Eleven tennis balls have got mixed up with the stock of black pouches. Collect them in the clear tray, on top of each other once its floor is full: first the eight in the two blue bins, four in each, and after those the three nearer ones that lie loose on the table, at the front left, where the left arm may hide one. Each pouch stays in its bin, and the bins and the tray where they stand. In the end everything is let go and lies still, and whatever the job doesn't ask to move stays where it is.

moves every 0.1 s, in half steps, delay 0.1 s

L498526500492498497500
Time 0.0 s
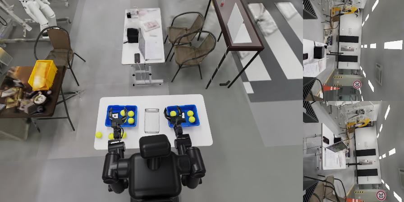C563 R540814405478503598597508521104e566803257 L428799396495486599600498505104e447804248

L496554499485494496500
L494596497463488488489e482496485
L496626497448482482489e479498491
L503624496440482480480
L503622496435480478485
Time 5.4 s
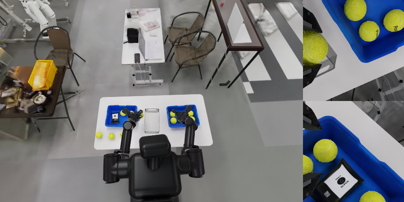C563 R560879410485586549573543447083e568800300 L470863399515588545546454576062e448803287

R497510508 L521502507503494496490
R494522513 L540504516503488492490
R487540518 L569522523503474482490
R484550524e514480543 L584534532504460474490
R482554525e514474551 L578570520502456472490
R490556523 L562594516505454470490
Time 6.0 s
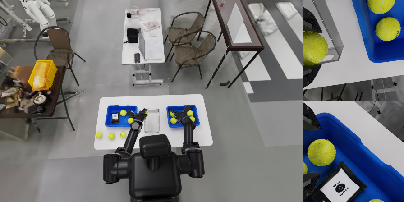C563 R556888415484585550572544447083e569798306 L483868406517584552517445582062e450801290

R489542519 L532610505502470484490
R489526517 L508610499500490498490
R490508511500500500468 L494582501
R495496503500500500468 L490556500
R498496500500500500474 L497524504499502504514
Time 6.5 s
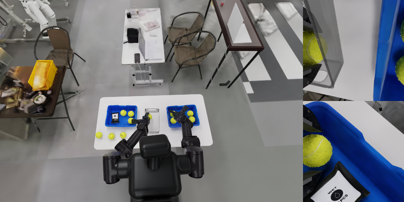C563 R555896418485586549573543447069e568792316 L490893407517581557493444582062e452796301

R498500498500500500490e514498500 L495504503499502504513
R498502498500500500490e514498500 L497496506502500500511
R509506493499496496490 L498500502500500500505
R504502499 L498502498
hold
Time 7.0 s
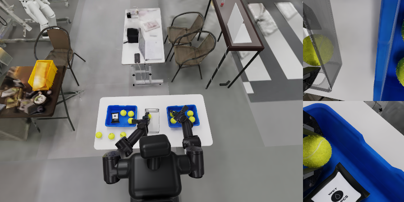C563 R555895418485586549573543447062e570792315 L490894407516581557494443582074e452794305

hold
hold
hold
hold
hold
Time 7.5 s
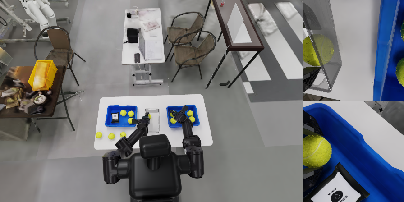C563 R555895418485586549573543447062e570792315 L489894407516581557494444582074e451795304

hold
R502486498 L498478489
R503470496 L497456479
R503450492 L498420463
R506436487 L500394449
R493422479499506504490 L476398458503506505500e411506462
R480414473497512508490e513524441 L454412468505512509500e404490479
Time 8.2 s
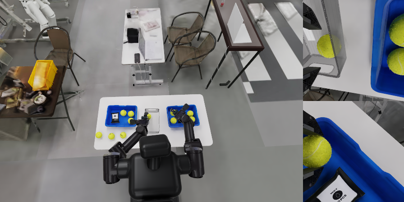C563 R555883417485586548573543446062e572796308 L487877399515581556495444583074e438799295

R449424462494518513490e495526443 L404448495506526527507
R436438454492520513490 L376476515506536539507
R415456448489522517490 L355508532506540550507
R411466449491524519490 L360518541508544552500
R416478454494518515490e468514459 L366530542507540548500
